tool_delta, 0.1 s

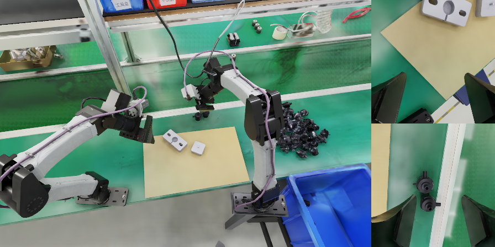R 53 735 590, -59 81 3, -30 -25 92, 67. L -174 699 394, 49 82 30, 83 -35 -43, 86. Camera 840, -1 83 55, 100 1 0

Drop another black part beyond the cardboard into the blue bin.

R499498501501500501501 L500500500500500500501
